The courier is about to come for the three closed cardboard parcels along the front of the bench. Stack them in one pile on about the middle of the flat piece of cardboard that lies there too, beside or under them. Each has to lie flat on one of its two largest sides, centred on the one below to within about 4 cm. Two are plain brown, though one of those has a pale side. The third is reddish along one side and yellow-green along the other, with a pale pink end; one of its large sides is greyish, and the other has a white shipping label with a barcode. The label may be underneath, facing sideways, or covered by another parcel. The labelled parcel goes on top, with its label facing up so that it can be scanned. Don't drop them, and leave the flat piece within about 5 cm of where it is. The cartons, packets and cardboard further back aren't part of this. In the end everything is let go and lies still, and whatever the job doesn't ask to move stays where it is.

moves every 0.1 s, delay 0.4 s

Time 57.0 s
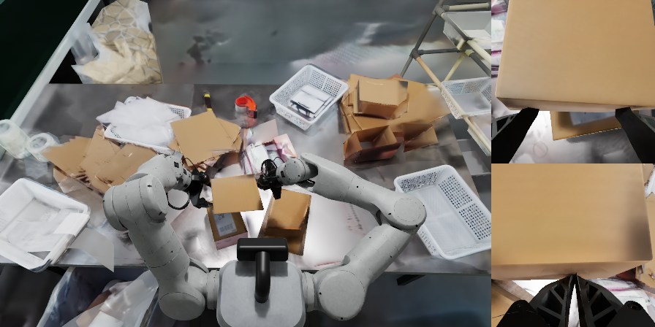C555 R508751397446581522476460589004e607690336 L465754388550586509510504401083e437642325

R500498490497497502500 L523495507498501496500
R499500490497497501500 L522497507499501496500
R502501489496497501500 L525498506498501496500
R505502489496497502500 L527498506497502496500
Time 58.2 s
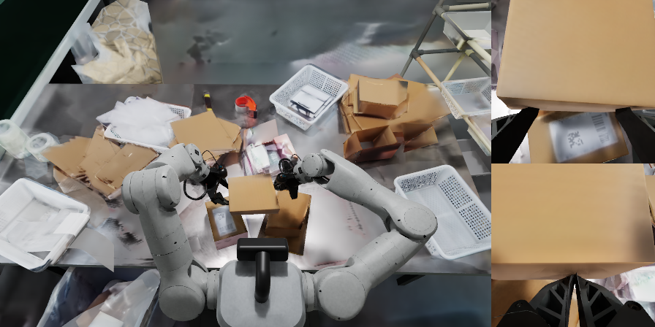C555 R524755396447584514479472594004e613692329 L481757389552585489506484401083e442649337

R504505491496497502500 L528500506497501495500
R503505491496497502500 L528499506497501496500
R500503491497498502500 L525498506499501496500
R500503490497497502500 L525498505499501496500
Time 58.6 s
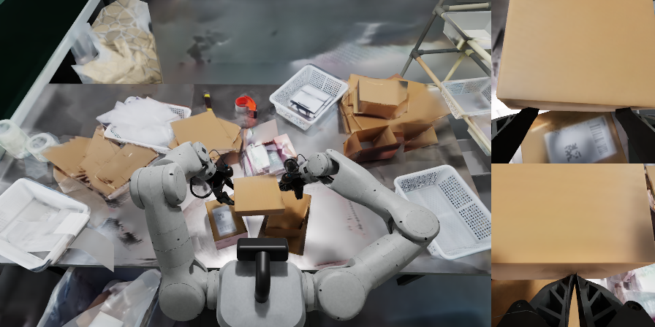C555 R530757396448585512480475595004e614693328 L486759389552584484504479402083e445652341

R502503490497497502500 L527499505499501496500
R503504491497497502500 L528500505499501495500e503509508
R503504491497497502500 L528499505499500495500e502509508
R502504491497497502500 L528499505499500496500
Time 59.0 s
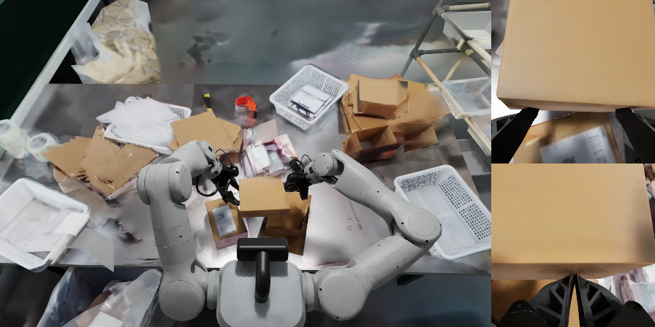C555 R534759396448585510481478596004e616694326 L491761389552583479503474404083e447655344

R502504492497497502500 L528499506498501496500
R502504492497497502500 L528499505498501495500
R500502492497497502500 L526498505499500495500
R500502491497497502500 L526498504500500496500
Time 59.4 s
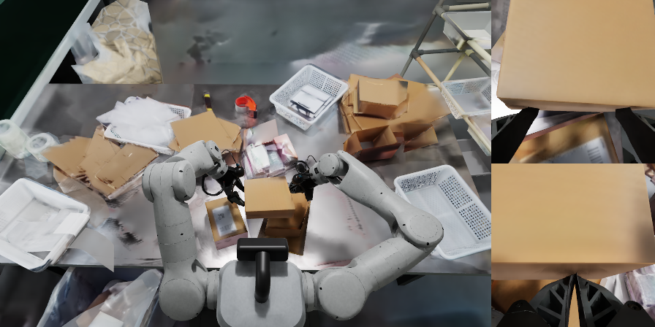C555 R540762396448585508482480596004e617695324 L496764389552582476503470405083e449658347

R501503492498497502500 L527498505500500496500
R502504492498497502500 L529499505500500496500
R502503492498497502500 L529499505500500496500
R502503492498497502500 L529499505500500495500
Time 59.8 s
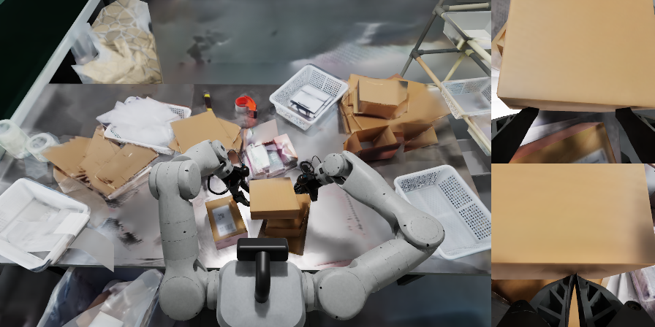C555 R545764395449586506483483597004e617695323 L501766389552581472502467406083e452661350

R502503493498497503500 L529499505500500495500
R502504492498497503500 L529499504500500496500
R499503492498497502500 L526497504500500496500
R498503493498497502500 L526498504501500496500
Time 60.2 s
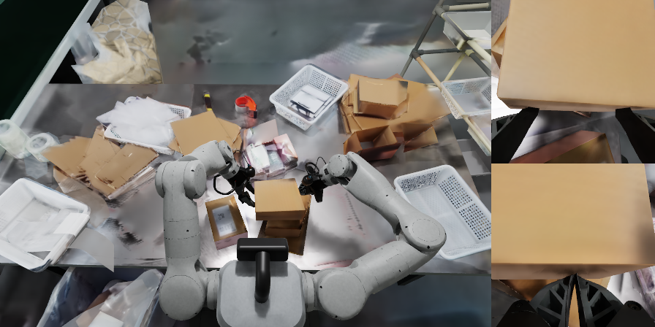C555 R550766395449586506483484597004e618696321 L506768389552580471501465406083e455664352

R499503493498497502500 L526498505501500495500
R499504493498497503500 L527499504501500495500
R498504493499497503500 L525498504501499496500
R497503493499497502500 L525498504501499496500
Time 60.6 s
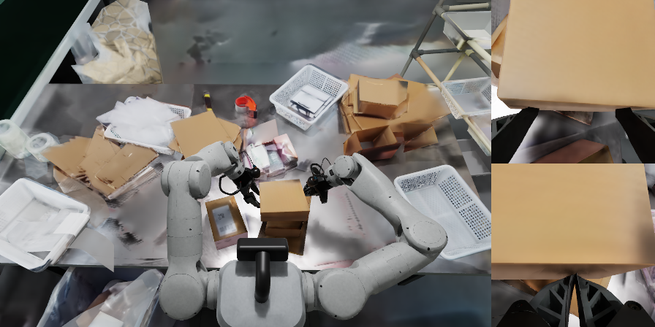C555 R555768395449586505483485597004e619697320 L511770389552580469501463407083e457666353

R496502494499497502500 L524497505501500496500
R494501493499497503500 L522496505501500496500
R492502493499497503500 L520496504501500495500
R491503493499496503500 L519497504501499495500
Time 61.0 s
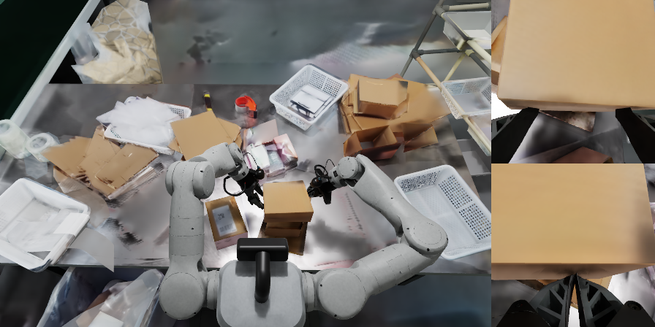C555 R559771395449586505484485598004e619698319 L515773389552580469501463407083e459668354

R491503493499496502500 L519498504501499495500
R490503494499497502500 L519497504502499496500
R490502494499497503500 L518497505502499496500
R489502494499496503500 L518496504501500495500
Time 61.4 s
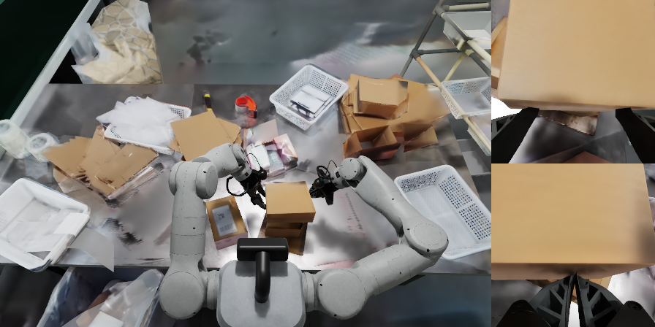C555 R561772395449586504484485598004e620698319 L517775389552579468500463407083e461670355

R489501494499497502500 L518496504501500495500
R488500494499497502500 L517494504501500496500
R488500493499497503500 L516494503501499496500
R487500493499496503500 L516495503501499496500
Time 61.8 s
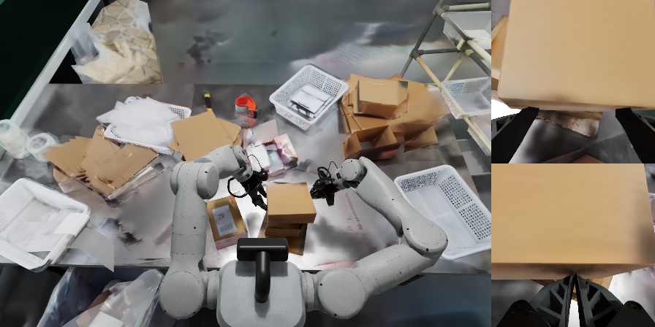C555 R562774395449586504484485598004e620699319 L518777390552579468501463407083e462671356

R487501493499496503500 L516496504501499495500
R487500494499497503500 L516496504502499495500
R487500494499497502500 L516495504502499496500
R487500494499496502500 L516494504501500496500
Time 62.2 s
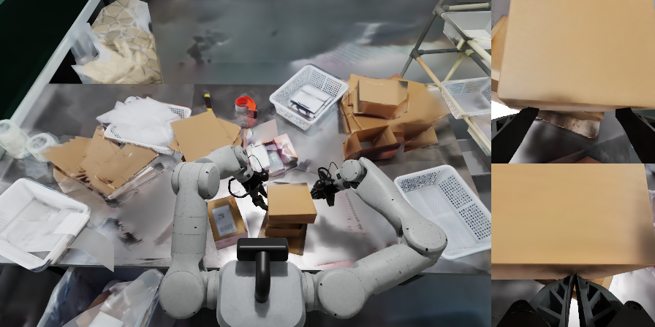C555 R563775395449586504484486598004e620699319 L519777389552579468500463407083e462672356

R487501494499496503500 L516495505501500496500
R487501493499497503500 L515495504501499496500
R486500493499497503500 L515495504501499496500
R486500493499497503500 L515496504501499496500
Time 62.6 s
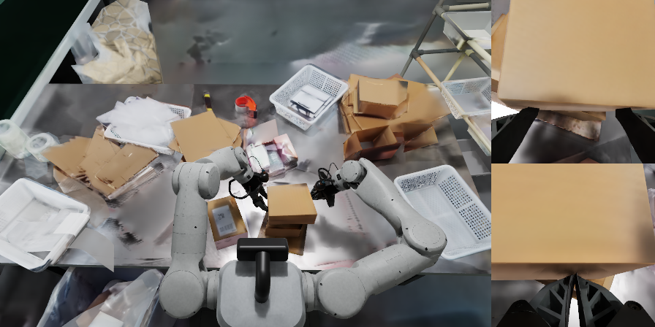C555 R563776395449586504484486598004e620699319 L519779389552579468500463407083e462673357

R486501493499496503500 L515496504502500496500
R486500493499496503500 L515495504502500496500
R486499494499496502500 L515494504502499495500
R486498494499496502500 L515494504501499496500
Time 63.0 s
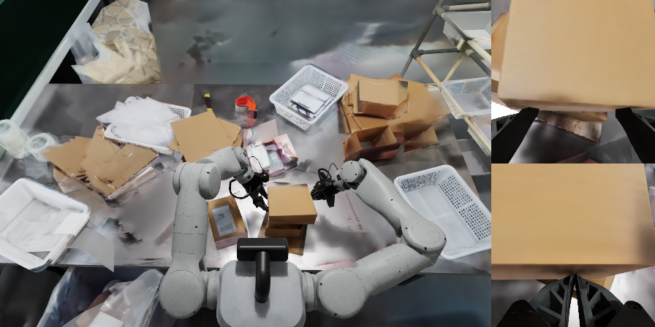C555 R563778395449586504484486598004e620700320 L519780389552579468501462407083e462674357

R486498493499497503500 L515493504501499496500
R486498493499497503500 L515493505501500496500
R486498493499497503500 L515493504502500495500
R486497493499497503500 L515493504502499496500
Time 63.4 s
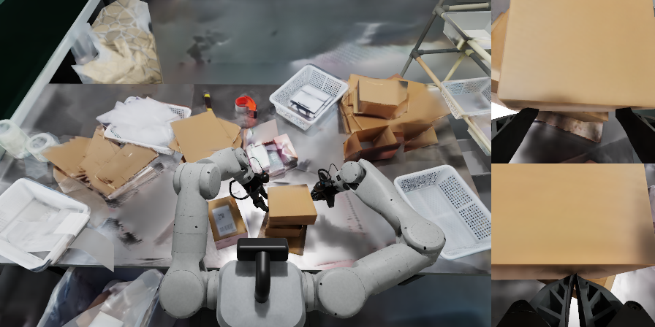C555 R563778395449586504483486598004e619700320 L519780389552579468501463407083e462674357

R486497493499497503500 L514493504501499496500
R486497493499497503500 L515492504501500496500
R486497493499497503500 L515492504501500496500
R486497493499496503500 L514493504502499496500
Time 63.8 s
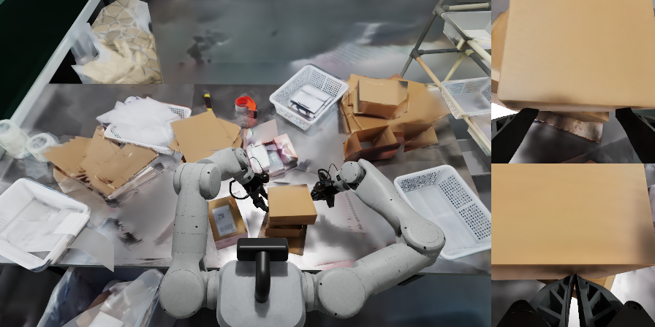C555 R563778395449586504484486598004e619700320 L520780389552579468500463407083e463674357

R486497493499496503500 L514493504502499496500
R486497493499497503500 L514493504501499496500
R486497493499497503500 L515492504501500496500
R486497493499497503500 L515492504501500496500
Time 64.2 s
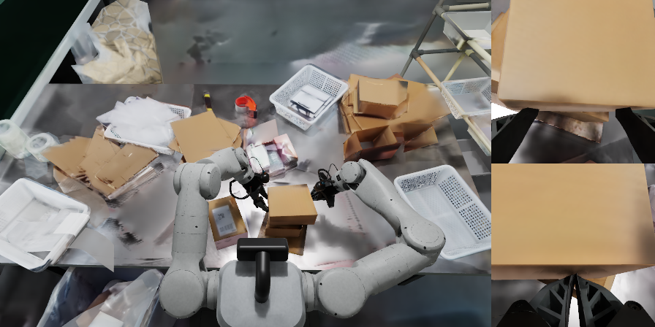C555 R563778395449586504484486598004e619700320 L520780390552579468500463407083e463674357

R486497493499497503500 L514493504501499496500
R486497493499497503500 L514493504502499496500
R485497493499497503500 L514493504502499496500
R486497493499496503500 L514492504501500495500
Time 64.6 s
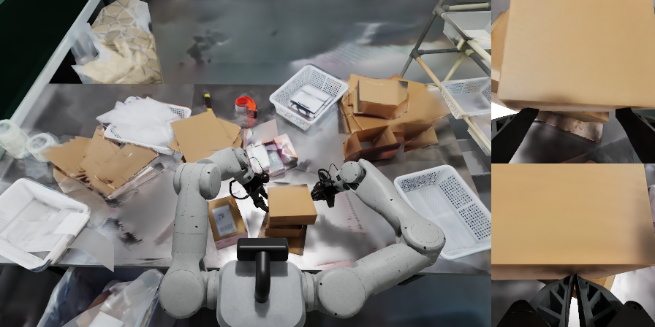C555 R563778395449586504484486598004e619700320 L520780390552579468500463407083e463674357

R486497493499496503500 L514492504501500495500
R486497493499497503500 L514493504501499496500
R486497493499497503500 L514493504502499496500
R486497493499497503500 L514493504502499496500
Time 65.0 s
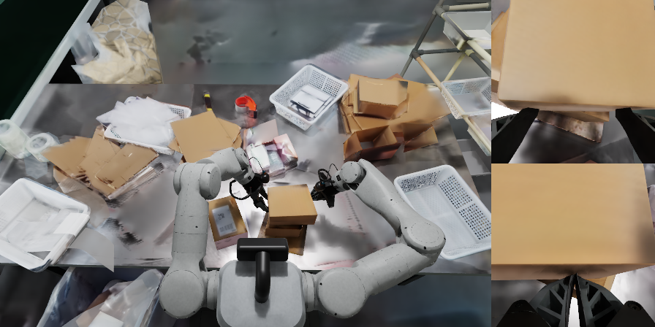C555 R563778395449586504484486598004e619700320 L520780390552579468500463407083e463674357

R485497493499497503500 L514492504501500496500
R486497493499497503500 L514492504501500496500
R486497493499496503500 L514493504501499496500
R485497493499496503500 L514493503501499496500
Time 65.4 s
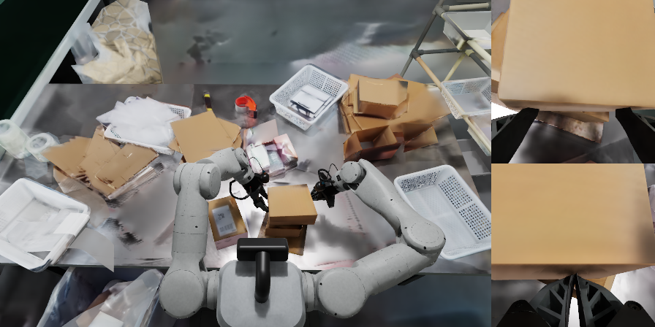C555 R563778395449586504484486598004e619700320 L520781390552579469500463407083e462674357

R485497493499497503500 L514493503501499496500
R490498495499497503500 L509495502501500496500
R495499496499496503500 L504496501501500496500
R500499498499497502500 L499498500501499496500
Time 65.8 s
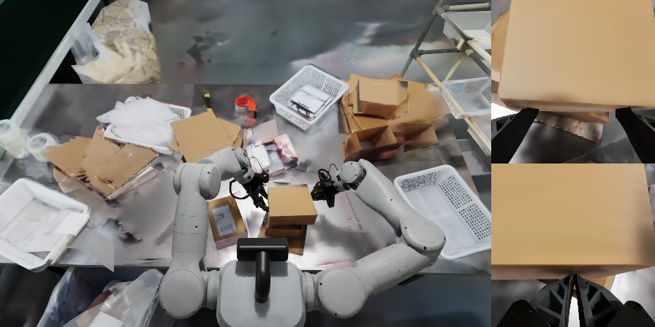C555 R563778395449586504484486598004e619700320 L520780390552579468500463407083e462674357

R504500501 L494500499
R507501503 L491501499
R509496502 L492500499
R509491501 L495498500
R508489502 L497497500
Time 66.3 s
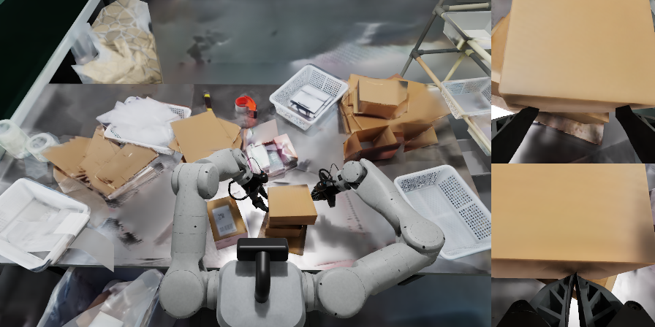C555 R564778395447585502481486597004e619700320 L519780389555577469499463407083e461674357

R507488502 L496496500
R506487502 L496495500
R506486502 L496495500
R507486502 L496495499
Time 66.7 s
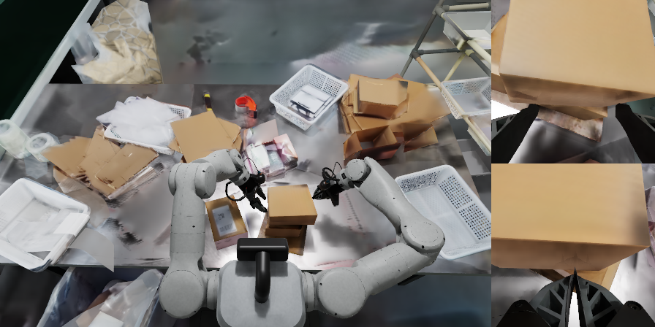C555 R568776396447585502481487597004e619699320 L517780389556577470500464407083e459673357

R507486502 L496495499
R505485502 L496495500
R504485501 L496494500
R503485501 L496493500
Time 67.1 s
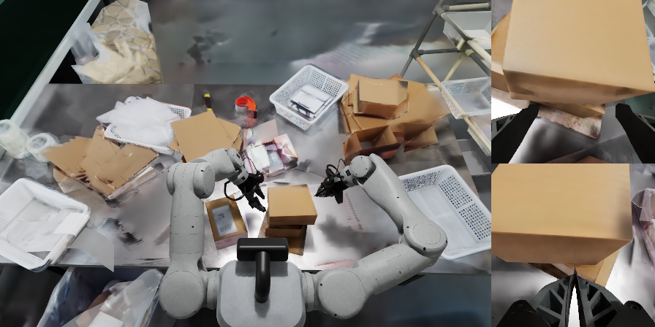C555 R570771396447585501481487597004e620698319 L515778389556577470500464407083e458672356

R503485501 L496493500
R502490501 L497496500
R500489501 L497495499
R498487500e499490499 L497494499
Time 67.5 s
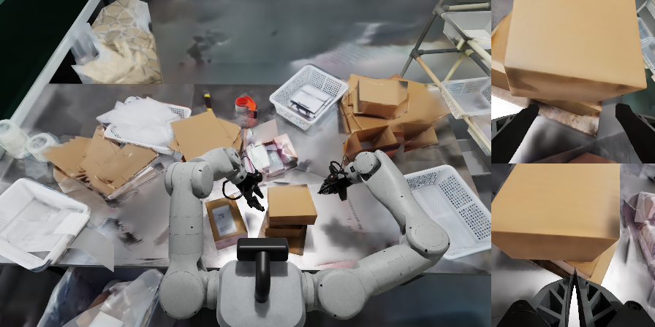C555 R572765396447585501481487597004e620697318 L514776389556577470500464407083e457670356

R497485501e499489499 L496493500
R491481499 L495488499
R484474497 L493483499
R479468497 L492478500
